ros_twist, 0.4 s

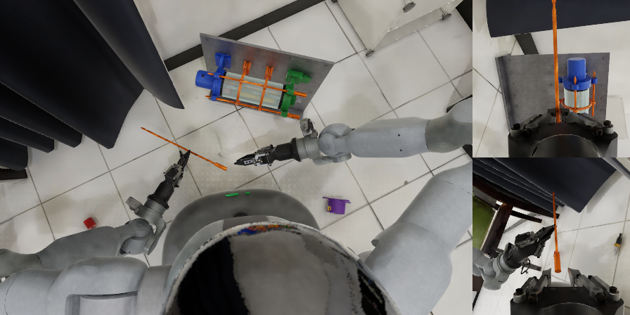R 285 1 327, -9 93 -37, 46 -29 -84, 26. L 325 161 303, 84 -49 -22, 21 -9 97, 5. Camera 123 19 1268, 18 -1 -98, -6 -100 0

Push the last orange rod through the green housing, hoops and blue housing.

right_twist: {linear: {x: -0.009, y: 0.062, z: -0.020}, angular: {x: 0.00, y: 0.02, z: 0.02}}
right_gripper: {position: 0.028}
left_twist: {linear: {x: 0.000, y: 0.000, z: 0.000}, angular: {x: 0.00, y: 0.00, z: 0.00}}
left_gripper: {position: 0.000}
